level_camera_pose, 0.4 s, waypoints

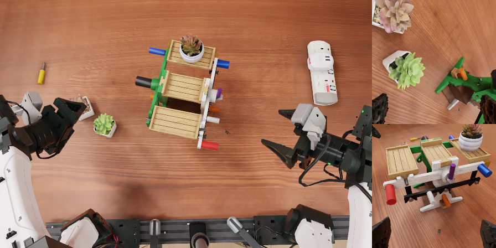R 185 643 190, -77 41 49, 53 -1 85, 75. L -276 716 236, 38 73 56, 55 -67 50, 76. Camera 880, -1 95 30, 100 1 0
R546661298423541549553499585075 L431679309538573556555433550076

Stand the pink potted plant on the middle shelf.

R546661297423540549553499585075 L423683315534583544521448582076
